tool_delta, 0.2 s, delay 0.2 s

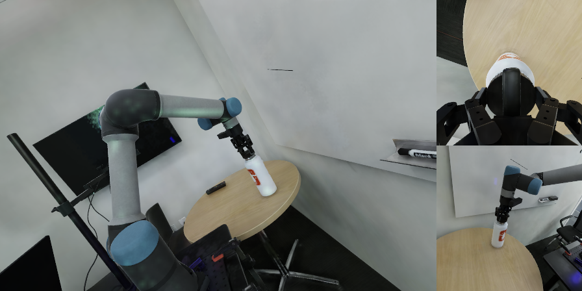R 1 297 1048, 1 100 0, -53 0 85, 65. Camera 546, -10 18 98, 87 50 0

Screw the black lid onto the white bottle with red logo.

R501499505500500500460
